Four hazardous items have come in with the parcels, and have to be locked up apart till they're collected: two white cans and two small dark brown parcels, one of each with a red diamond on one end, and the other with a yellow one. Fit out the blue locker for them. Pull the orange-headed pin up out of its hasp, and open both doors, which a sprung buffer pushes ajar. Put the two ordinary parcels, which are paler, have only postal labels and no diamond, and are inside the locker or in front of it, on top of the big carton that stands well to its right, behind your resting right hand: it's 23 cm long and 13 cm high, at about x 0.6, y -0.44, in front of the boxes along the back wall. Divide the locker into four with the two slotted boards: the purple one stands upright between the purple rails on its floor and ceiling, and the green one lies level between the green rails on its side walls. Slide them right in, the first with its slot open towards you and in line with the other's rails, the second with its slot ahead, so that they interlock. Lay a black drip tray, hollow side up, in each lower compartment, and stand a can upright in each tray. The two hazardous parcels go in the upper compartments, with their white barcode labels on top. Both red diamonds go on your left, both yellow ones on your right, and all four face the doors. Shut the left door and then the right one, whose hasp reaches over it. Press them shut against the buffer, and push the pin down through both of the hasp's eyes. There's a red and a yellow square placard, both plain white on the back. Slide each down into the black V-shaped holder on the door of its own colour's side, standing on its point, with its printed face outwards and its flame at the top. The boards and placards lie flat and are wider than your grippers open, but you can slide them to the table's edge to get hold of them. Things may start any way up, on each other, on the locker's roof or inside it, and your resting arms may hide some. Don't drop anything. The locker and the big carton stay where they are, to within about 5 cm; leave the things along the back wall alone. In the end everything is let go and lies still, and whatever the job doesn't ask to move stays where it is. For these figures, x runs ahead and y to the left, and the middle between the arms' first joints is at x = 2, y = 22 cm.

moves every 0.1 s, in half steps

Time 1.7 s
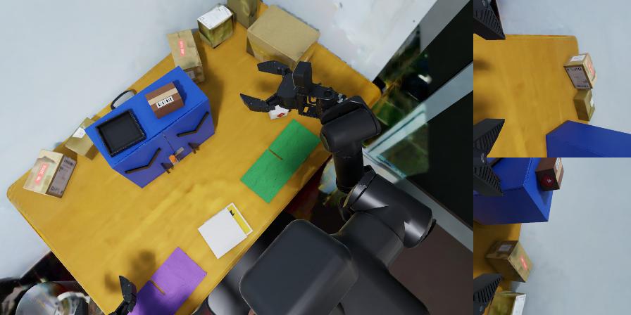C573 R507688370415530543545501589108e594712282 L409724228456558568584502554108e503707141

R507490481504480491500 L500462500
R514482463506462480500 L500426500
R529474456509450470500 L520392516496520505500
R530470447512440466500 L544386529492538505500
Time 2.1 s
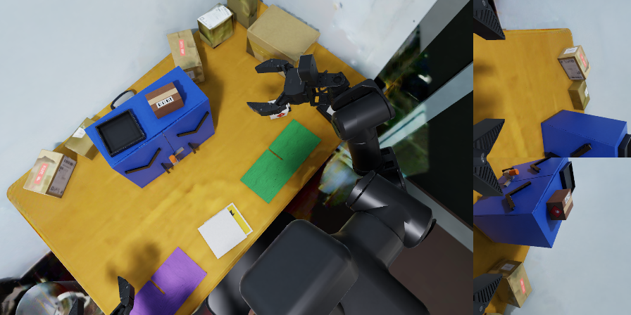C573 R509684360410541517515493599108e606704295 L414710230464561571589501545108e491705140

R536468449513438465500 L562406538485554507500
R535468447513438465500 L574430545481564507500
R532468446513438465500 L582450547480568506500e368402463
R530470447513438465500 L585454548479570504500e371392480
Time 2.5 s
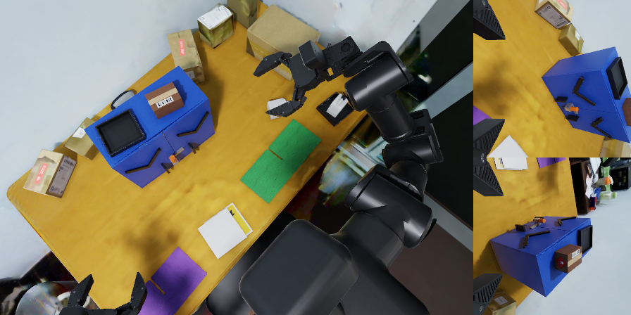C573 R516678347424562481466486593108e619683313 L431697240497569572600506498108e464689134

R525476458511450472500 L580454544480568506500
R518480469508462479500e518406548 L582454547482568505500
R508488483504480488500e516436525 L567464538485554502500
R504498500501496494500 L547472529488542503500e432378520
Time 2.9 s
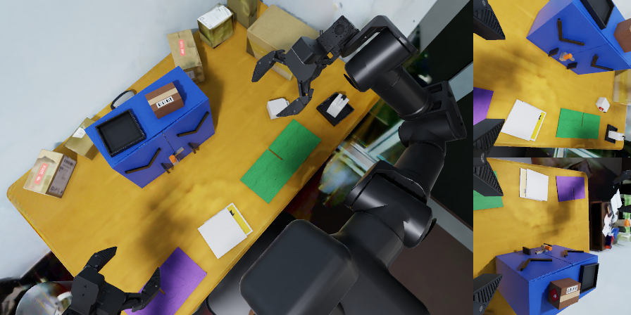C573 R519674342438572469445488582108e623668322 L448688248525577558589505455108e443668137

L524484515492522503500e464420506
L498496504
hold
hold
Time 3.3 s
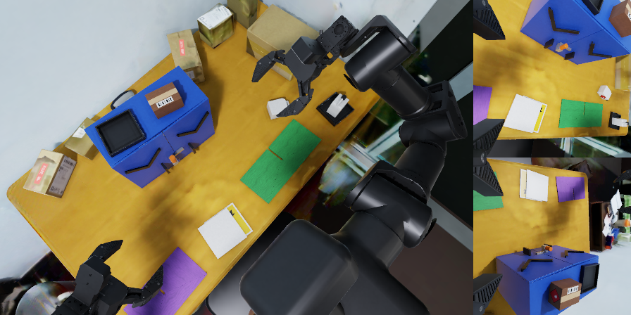C573 R519675342438572468445488582108e623669321 L449687249527579555586505450108e439660138

hold
hold
R473522484489514505493
R444546464479528508493
R421564443469532503482
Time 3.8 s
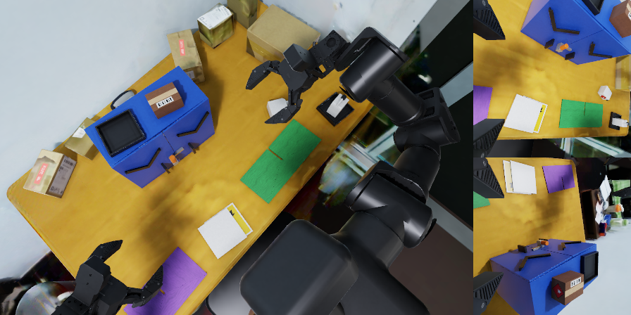C573 R511681338431566471458496591102e619674320 L449687249527579555586505450108e439659138

R408566438467534500485
R412556444478528495481
R422544448488522493487
R431534459500516493485
